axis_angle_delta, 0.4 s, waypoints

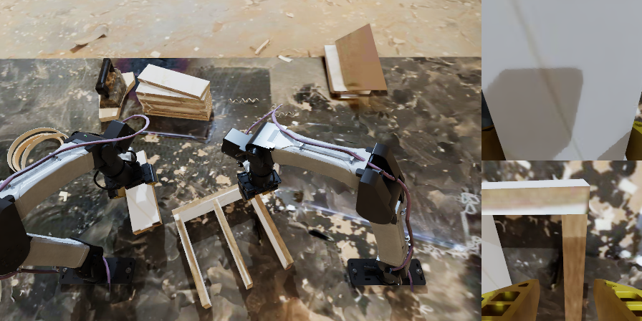R 193 -44 106, -8 5 -100, 39 -92 -8, 39. L 222 304 90, 7 -14 -99, 33 -93 16, 79. Camera -155 -11 859, 52 1 -85, 1 -100 -1

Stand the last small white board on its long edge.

right position: -0.1 1.3 3.6; rotation: 0.96 0.24 0.16 9.5; gripper: 4.0
left position: -2.8 -4.7 3.1; rotation: -0.92 -0.32 0.23 8.0; gripper: 6.6
